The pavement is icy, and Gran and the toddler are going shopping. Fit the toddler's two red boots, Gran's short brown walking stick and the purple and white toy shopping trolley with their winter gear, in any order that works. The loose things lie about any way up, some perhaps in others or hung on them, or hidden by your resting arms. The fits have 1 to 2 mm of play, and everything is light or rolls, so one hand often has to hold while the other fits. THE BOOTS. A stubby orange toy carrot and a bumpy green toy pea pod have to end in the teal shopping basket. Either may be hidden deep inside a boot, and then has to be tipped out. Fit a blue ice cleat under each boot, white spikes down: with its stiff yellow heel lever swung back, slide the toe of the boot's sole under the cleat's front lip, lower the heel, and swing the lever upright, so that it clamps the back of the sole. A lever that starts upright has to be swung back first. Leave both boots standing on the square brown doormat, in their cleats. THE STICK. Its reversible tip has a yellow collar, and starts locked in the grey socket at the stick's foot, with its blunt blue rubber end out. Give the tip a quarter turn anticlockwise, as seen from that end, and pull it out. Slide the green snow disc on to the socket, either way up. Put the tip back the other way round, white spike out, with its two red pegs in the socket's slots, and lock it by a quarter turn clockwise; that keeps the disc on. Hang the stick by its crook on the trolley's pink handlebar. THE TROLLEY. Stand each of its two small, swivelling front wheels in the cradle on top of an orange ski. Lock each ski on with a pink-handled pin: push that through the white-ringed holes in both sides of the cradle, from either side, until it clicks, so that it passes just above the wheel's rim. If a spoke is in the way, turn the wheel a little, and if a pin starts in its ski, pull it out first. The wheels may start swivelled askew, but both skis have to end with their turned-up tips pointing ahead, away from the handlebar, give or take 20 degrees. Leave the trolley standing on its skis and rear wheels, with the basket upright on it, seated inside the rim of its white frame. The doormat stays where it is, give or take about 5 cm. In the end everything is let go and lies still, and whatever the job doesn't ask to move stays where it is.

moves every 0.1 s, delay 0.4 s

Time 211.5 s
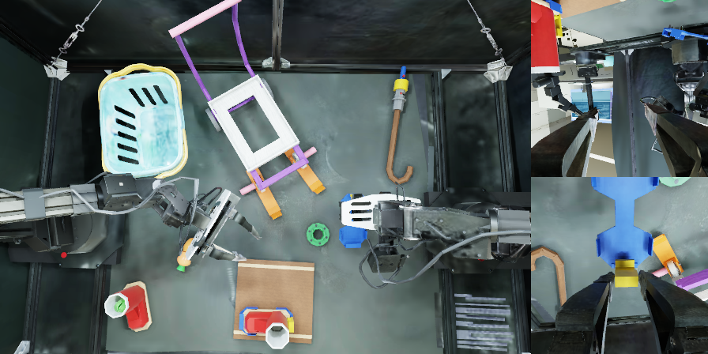C581 R551683266490597523401491491022 L496672240577543454551502586041

R470469494516484505490 L500502500
R470468493517484505490
R469469491517484506490
R469469489517485507490
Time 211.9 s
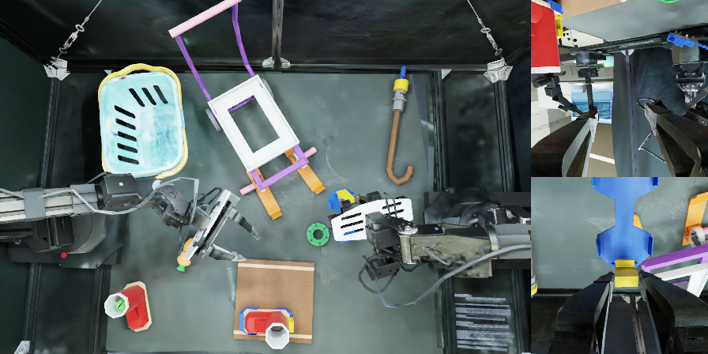C581 R542675265480591537405491470022 L496672240577543454551502586041

R469472486517486507490
R469472483517486508490
R469476479517486509490
R468478477516486510490
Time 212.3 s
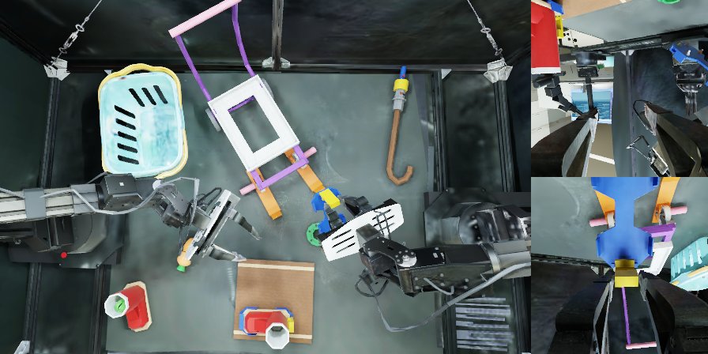C581 R532665263467581549413493452022 L496672240577543453551502586041

R468485472515485511490
R468490469515484511490
R479493478510488507490
R484501477509488505490
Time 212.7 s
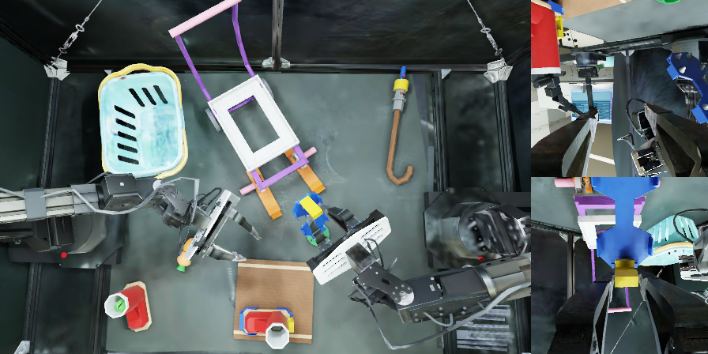C581 R524658257454569556420496440022 L496673240577543453551502586041

R485505476508488506490
R485508473508488505490
R488506475507489504490
R492506479506490503490
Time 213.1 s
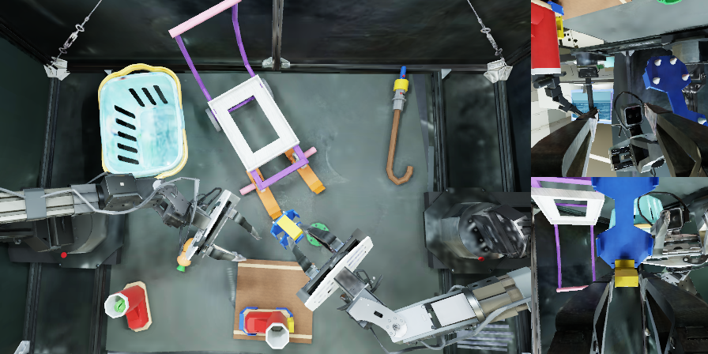C581 R514656248438554556431497427022 L496673240577543453551502586041

R494505483505492502490
R495504486504493502490
R496503488504494501490
R497502490503495501490
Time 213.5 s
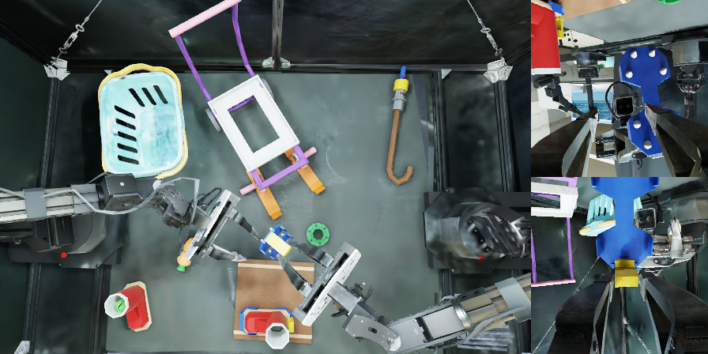C581 R510659240428547551441498419022 L496673240577543453551502586041

R498501491503495501490
R498501492503495501490
R498502492503495501490
R498501492503496501490
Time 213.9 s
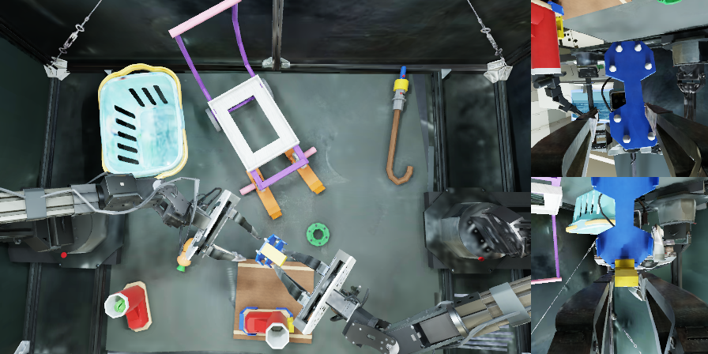C581 R508661236425545548445499416022 L496673240577543453551502586041

R499500494502497501490
R500499496502498501490
R500499497
R501499498
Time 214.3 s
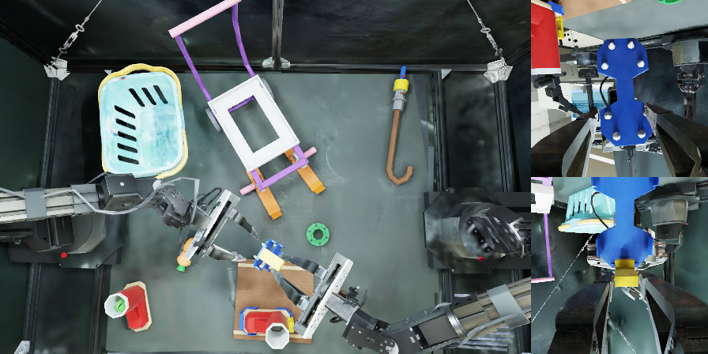C581 R507662234423544546448500414022 L496673240577543453551502586041

R501499498
hold
hold
hold
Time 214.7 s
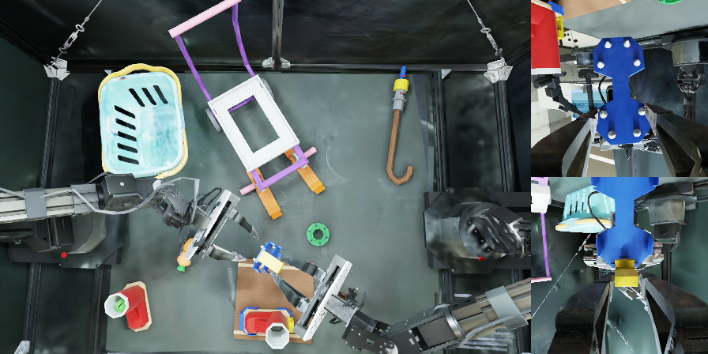C581 R507662233422543546449500414022 L496673240577543453551502586041

hold
hold
L508504496
L515509492500500499500
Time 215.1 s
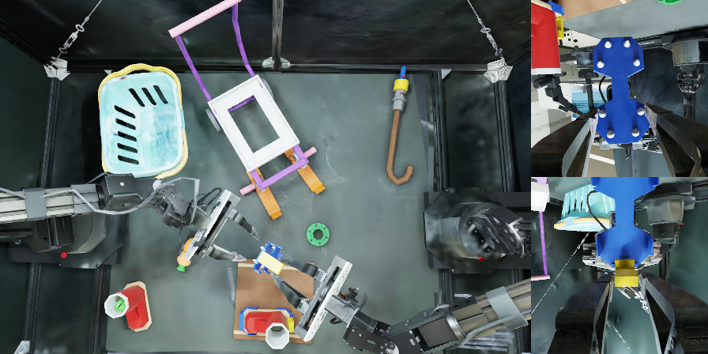C581 R507662233422542546450501414022 L496673240577543453551502586041

L516508491
L516504489
L516502492
L514502493
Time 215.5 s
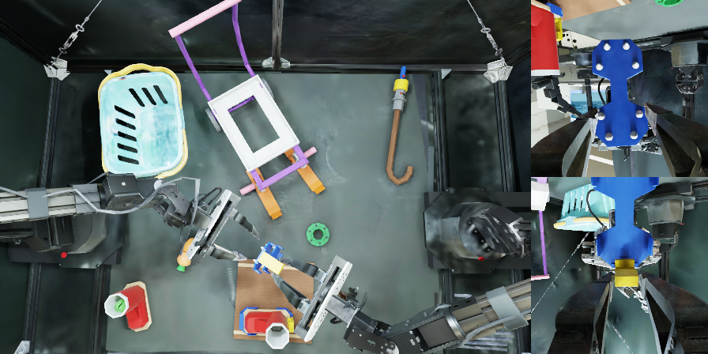C581 R507662233422542546450501413022 L498675240577544454550502587041

L510500494
L509499495
L509499494
L510499493
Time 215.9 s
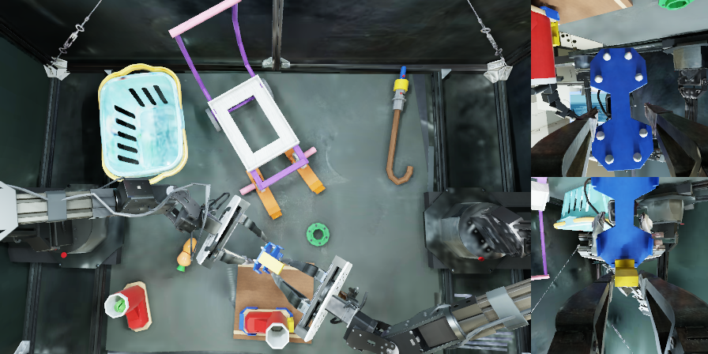C581 R507662233422542546450501413022 L502677237577544454550503586041

L510499493
L510499494
L507499495
L506496496
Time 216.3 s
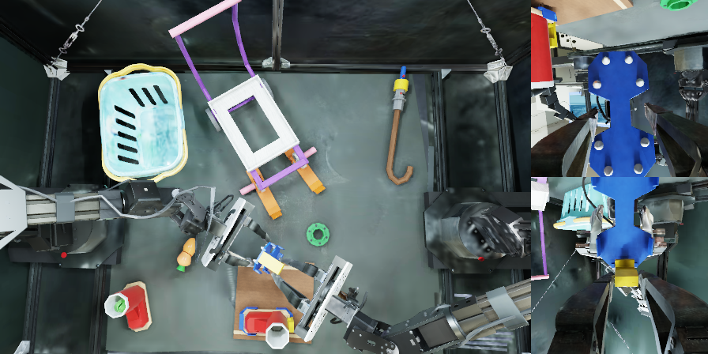C581 R507662233422542546450501413022 L504678236577544454550503586041

L504496497
L504496497
L504496497
L504496497
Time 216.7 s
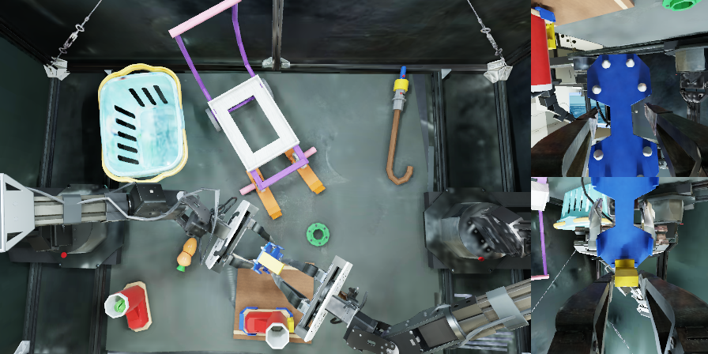C581 R507662233422542546450501413022 L505679235577544454550503586041

L502497498
L502498499
hold
hold
hold
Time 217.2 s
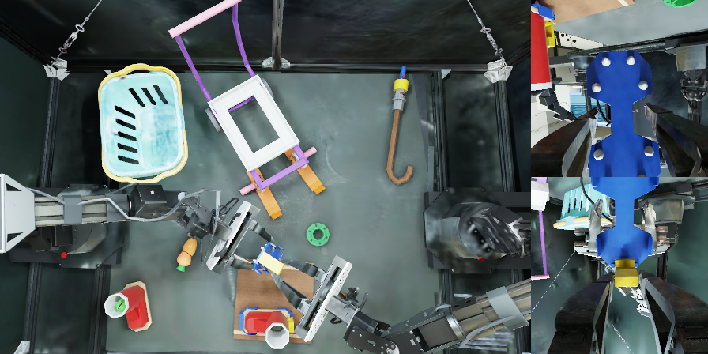C581 R507662233422542546450501413022 L506678235577543454550502586041

hold
L500500500500500500460
L500500500500500500460
L500500500500500500474
L500500500500500500482
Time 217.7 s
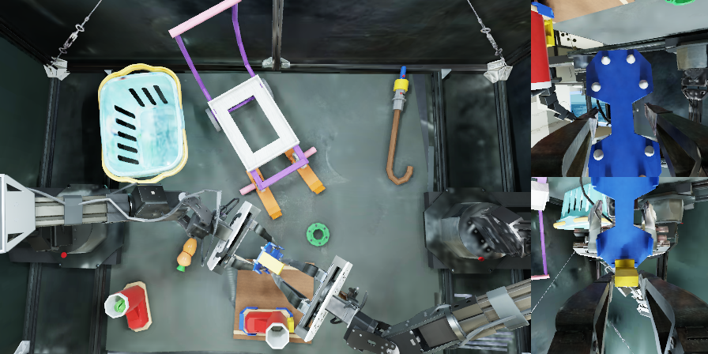C581 R507662233422542546450501413022 L506678234577543454551502586041

L500500500500501500482
L500500501500500500482
hold
hold
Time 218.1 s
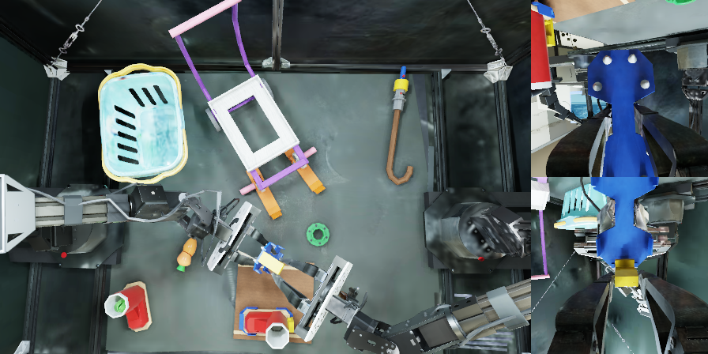C581 R507662233422542546450501414022 L506678234577543453551502586018

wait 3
R500497501496500494490
R499495501493500488490
R499494501490500484490
R498494501489500483490
R498495502489501483490
R498495502489501483490
R497495502489502483490
R496496503489502482490
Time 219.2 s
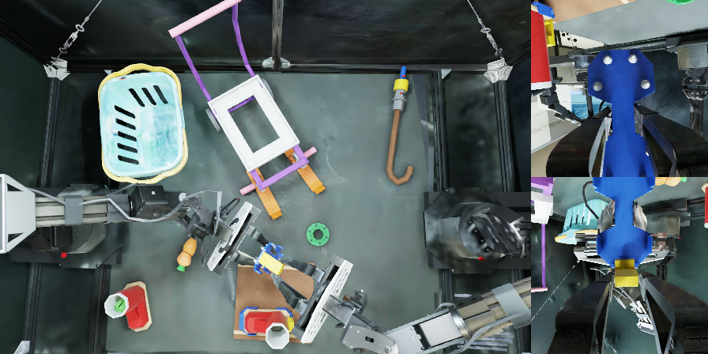C581 R507660233430559541451502413022 L506678234577543453551502586018

R496497502489502482490
R496498502488502482490
R495498502488502482490 L499502500
R496498502488501482490
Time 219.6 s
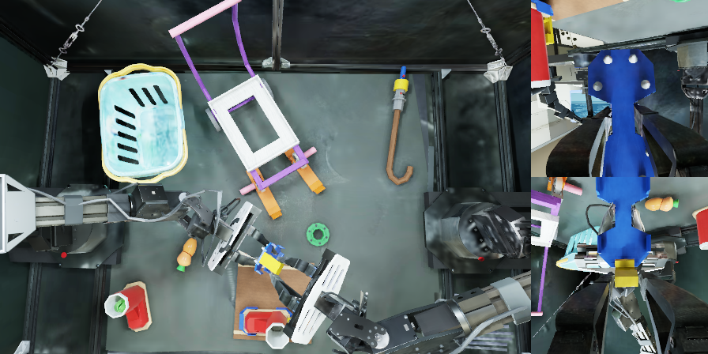C581 R507658233445577532451502413022 L507678234578542453551502586018

R495498502488501482490
R495498502489501482490
R496499501492501489490
R498501501496501495490
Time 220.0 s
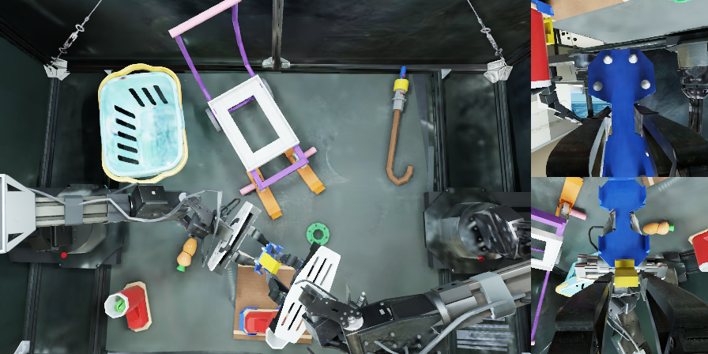C581 R506656234463590522451501413022 L507678234577542453551502586018

R498501500498501498490
hold
hold
R499501500
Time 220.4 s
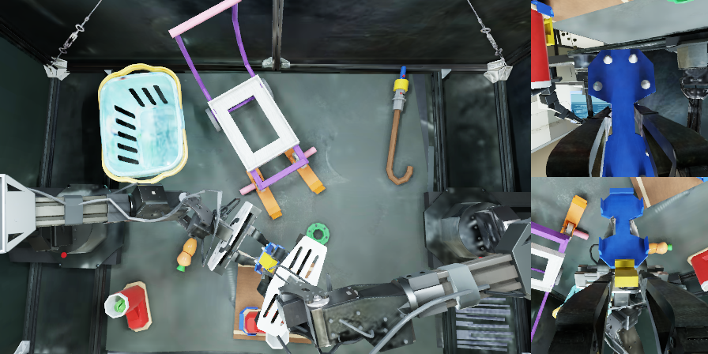C581 R505655234477596514451501413022 L507678234577543453551502586018

R499501501
hold
hold
hold
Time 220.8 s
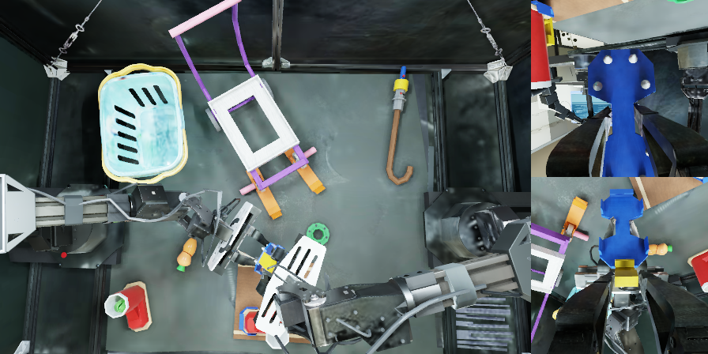C581 R505655234478596514451501413022 L506678234577543453551502586018

hold
L500500500500500500516
L500500501500500500516
L500499500500500500512
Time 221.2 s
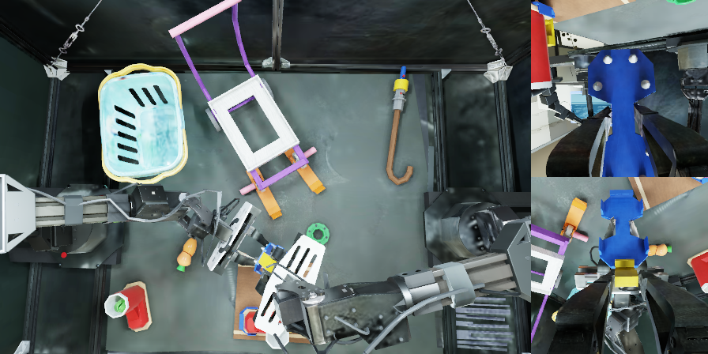C581 R505655234478597513451501413022 L506678234577543453551502586018

hold
hold
hold
hold
L488493507
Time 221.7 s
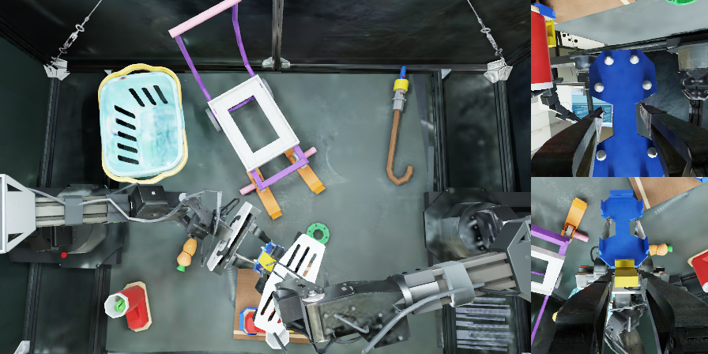C581 R505655234478597513451501413022 L506678234577543453551502586032

L477487513
L476485516
L474484515
L469482513
L469482512500501499500
L467484509
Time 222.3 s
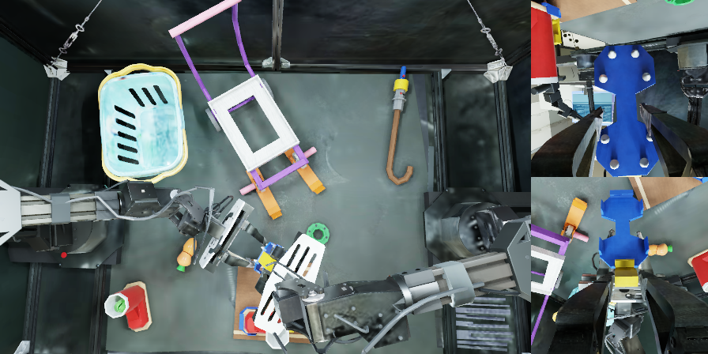C581 R505655234478597513451501413022 L500675237577543453551502586032

L465486505
L463486503
R500495496497505503490 L476493503
R500491492494509505490 L490498503
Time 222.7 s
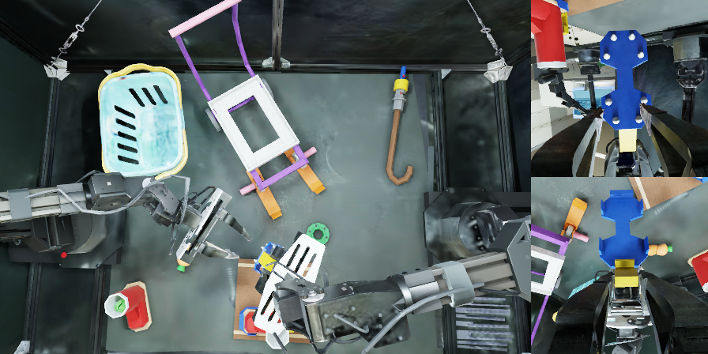C581 R505655234478597513451501413022 L490668241577542453551502586032

R498497491491513507490 L498503501
R498502489489515509490 L500503501
R497506490488516509490 L500502502
R497507490488515509490 L501502501
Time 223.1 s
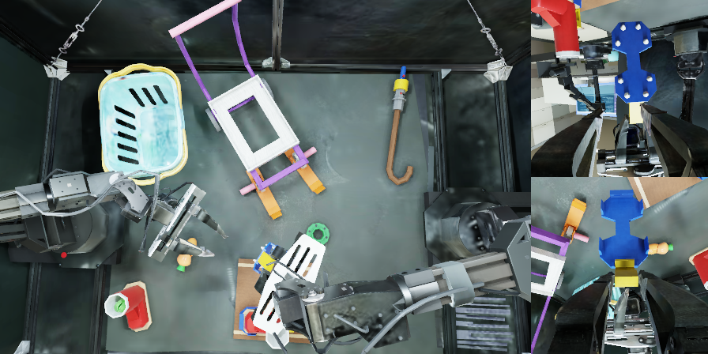C581 R504655234477597512446498416022 L480664241577542453552501585032

R498507490487515509490 L501502502
R499506491486516509490 L501501502
R499506493486517509490
R499505494486517508490
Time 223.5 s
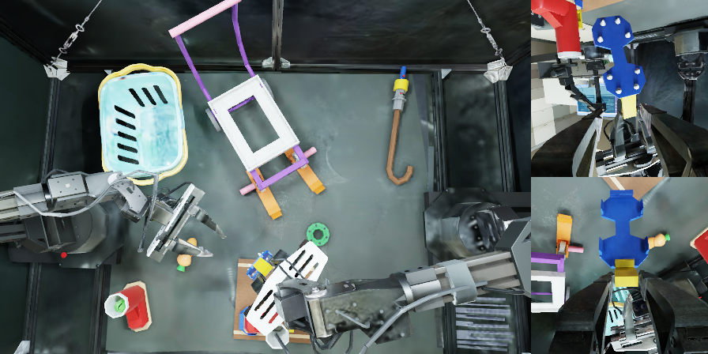C581 R502659231470595506431483430022 L480664241577542452552501585032

R500505495486517508490
R501505495486517507490
R501504496485517507490
R501504497485517507490
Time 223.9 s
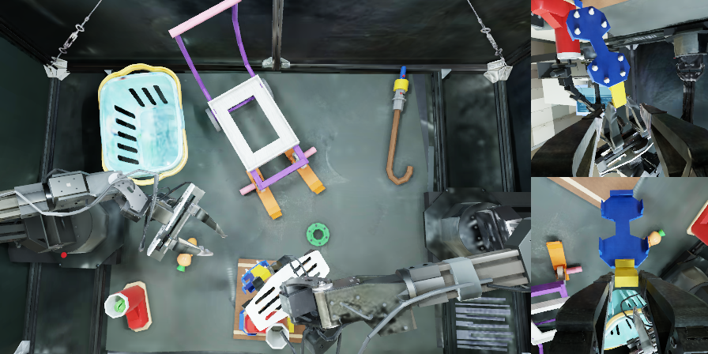C581 R501664227462593498420467450022 L480665242577542453552502586032

R501503498485517507490
R502502497485517507490
R503502497485517506490
R503502497484517506490
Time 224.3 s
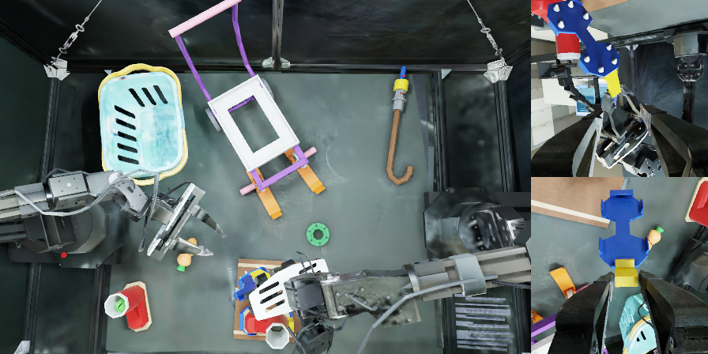C581 R501668226455589493415455474022 L480665242577542453552502586032

R503502499484517506490
R503502500484517506490
R503502501484517505490
R503503501484517505490
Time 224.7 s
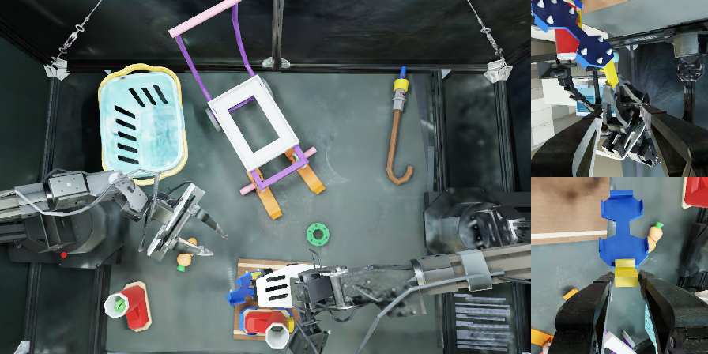C581 R501672225448585488415448500022 L480665242577542453552502586032

R504504501483517506490
R505504501483517506490
R505505501483517505490
R506506502484516505490
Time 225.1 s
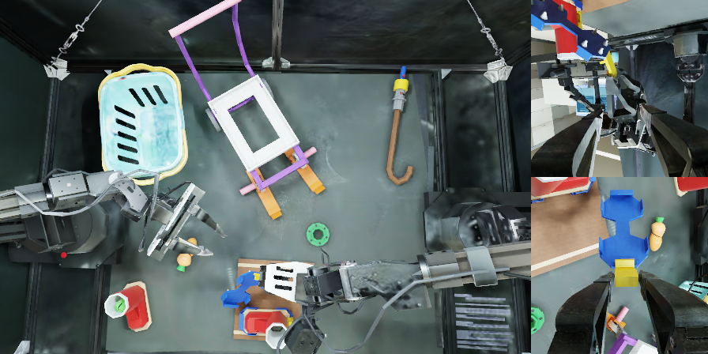C581 R502675225442580485420447527022 L480665242577542453552502586032

R507509501484516505490
R507508501483516506490
R509510500483516506490
R510511500483516506490
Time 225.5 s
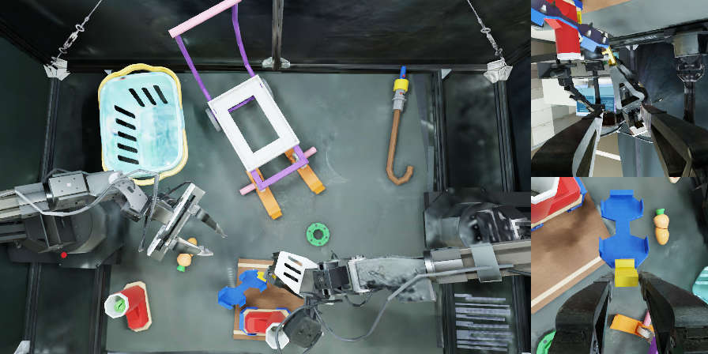C581 R504679225435574483430451552022 L480665242577543453552502586032

R513513498482514506490
R516514496482513505490
R519516493482512505490
R522518492482510505490
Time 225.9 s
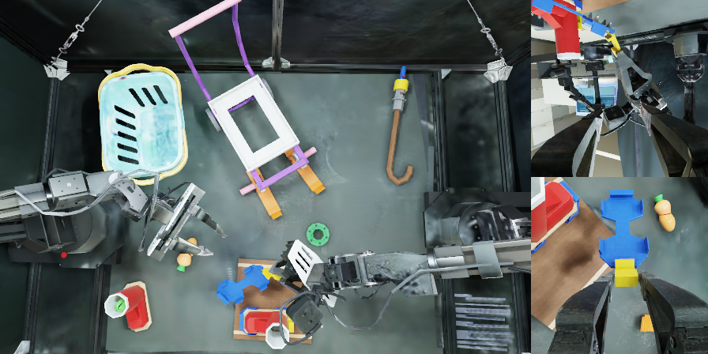C581 R507685227428568484446460574022 L480665242577542453552502586032

R525520491481510505490
R526521492481509504490
R519515494488505503490
R516515496490503502490
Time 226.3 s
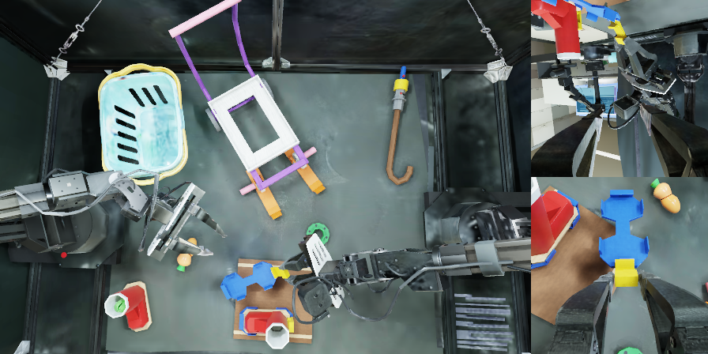C581 R513690226422559483462476589022 L480665242577542453552502586032

R516516496491503501490
R516516496491503500490
R514514496493502500490
R510513497496501500490
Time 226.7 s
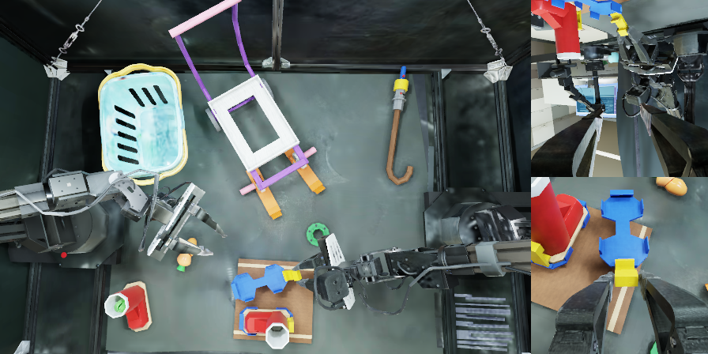C581 R519695225417552480471491595022 L480665242577542453552502586032

R507512498
R506512498
R505511498
R504511498
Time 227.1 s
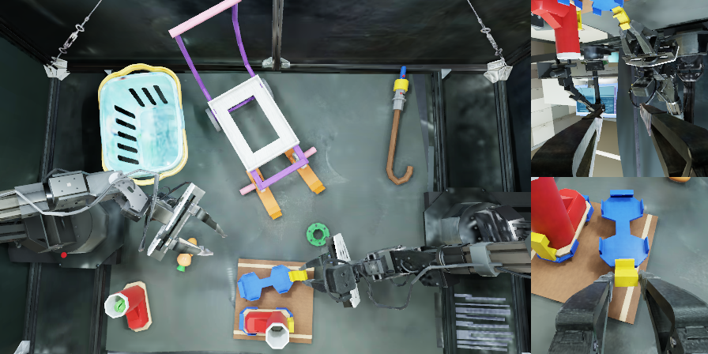C581 R522699224416550479475499597022 L480665242577542453552502586032

R504511498
R505510498
R504506497
R505504497
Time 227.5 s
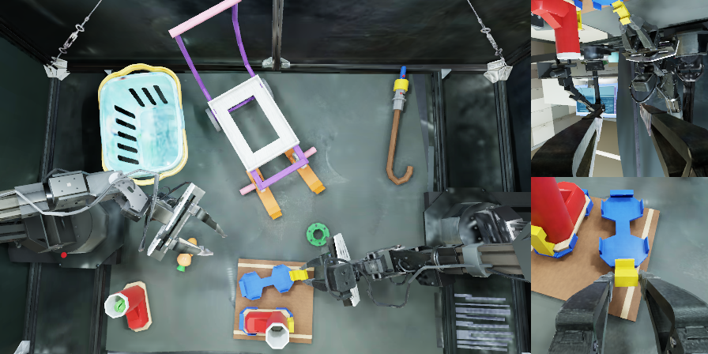C581 R523702224416549479475499597022 L480665242577542453552502586032

R504503498
R505503498
R505503498
R503502499
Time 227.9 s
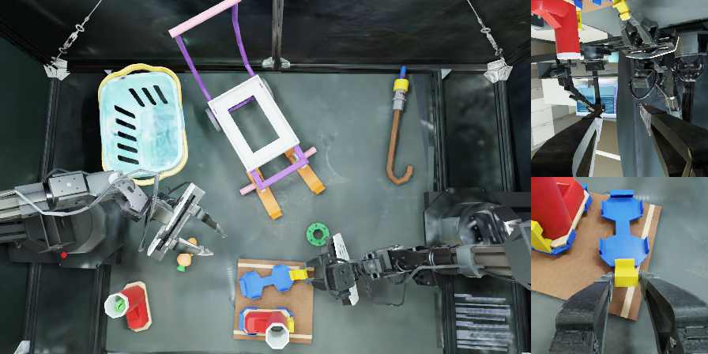C581 R523704224416550479475499597022 L480665242577542453552502586032

R502502500
R502501500
hold
hold
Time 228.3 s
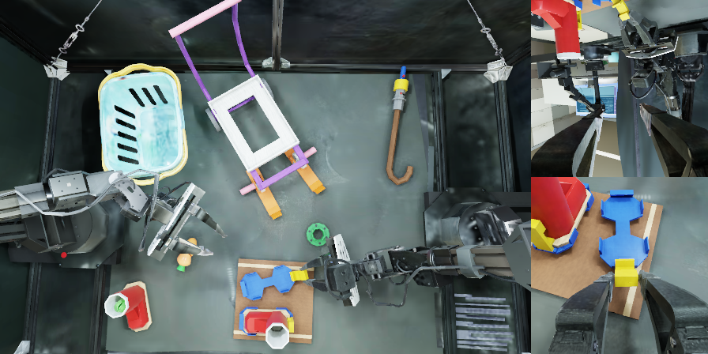C581 R523704223416550478475499597022 L480665242577542453552502586032

hold
L510501506497493503500
L520502512494486506500
L525504514492482507500
L526503513491482507500
L524504513491482507500
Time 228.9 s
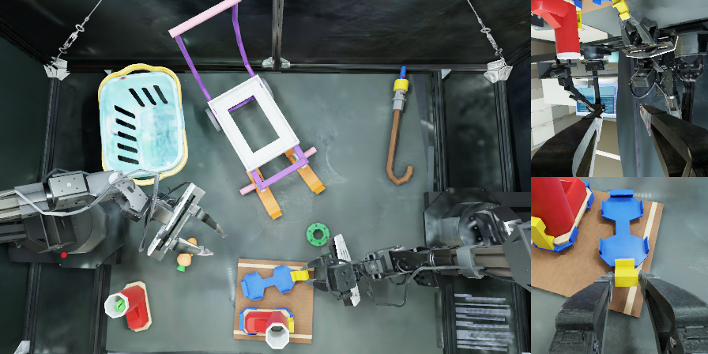C581 R524704224416550478475499597022 L481665243578543454549503587032

L523506514490482507500
L520507513490482507505
L519507512490482507505
L517508510490482507500
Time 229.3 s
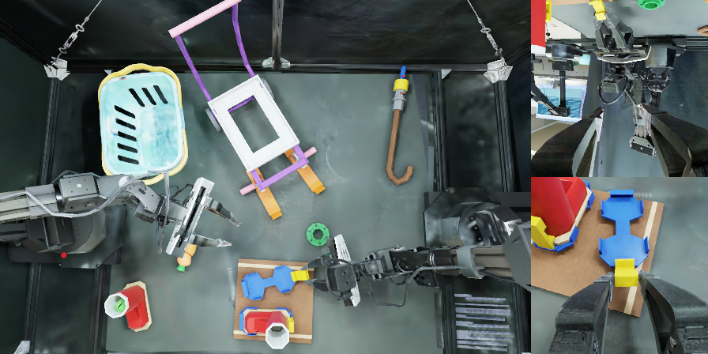C581 R524704223416550478475499597022 L490666249583546468527517595032

L517508510490482507500
L515509508490482507500
L513509508491482507500
L511510507491482507500
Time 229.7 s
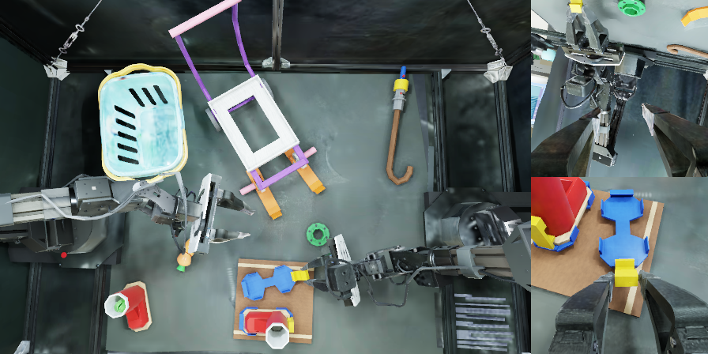C581 R524704223416550478475499597022 L497669254585550481503531595036

L509512506491482507500
L508512504491482506500
L506512503491482506500
L505512502491482507505
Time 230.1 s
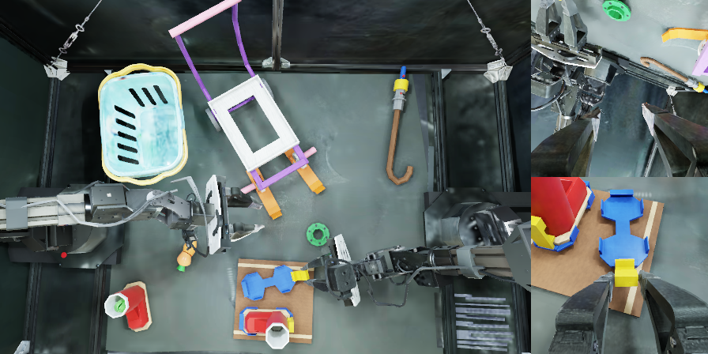C581 R524704223416550478475499597022 L502672257583556494478542588036

L503513502490482507505
L501514500490481507500
L500513498490481507500
L498514496491482508500
